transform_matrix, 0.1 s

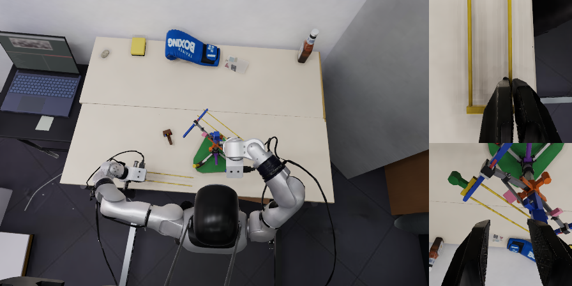R 247 -40 312, 33 -2 -94, -8 100 -5, 34. L 168 312 46, -3 -47 -88, -100 6 0, 3. Camera -13 14 1079, 33 1 -94, 6 -100 1
right matrix: -0.940 -0.082 0.331 0.247 -0.092 0.996 -0.016 -0.040 -0.328 -0.046 -0.944 0.312; gripper: 0.034
left matrix: -0.051 -0.998 -0.027 0.168 -0.878 0.058 -0.475 0.312 0.475 -0.001 -0.880 0.046; gripper: 0.003

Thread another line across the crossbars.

right matrix: -0.898 -0.103 0.428 0.266 -0.107 0.994 0.015 -0.013 -0.427 -0.032 -0.904 0.307
left gripper: 0.000
